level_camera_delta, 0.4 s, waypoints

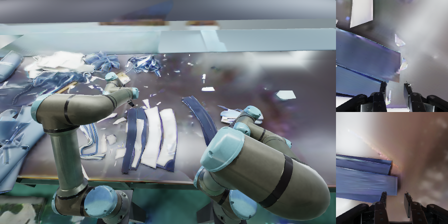R 337 833 431, -25 97 -6, 24 0 -97, 31. L -318 843 811, 23 97 13, -50 0 87, 31. Camera 915, -1 76 65, 100 2 0

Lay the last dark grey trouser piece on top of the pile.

R359498562498511488499 L500500500500500500499
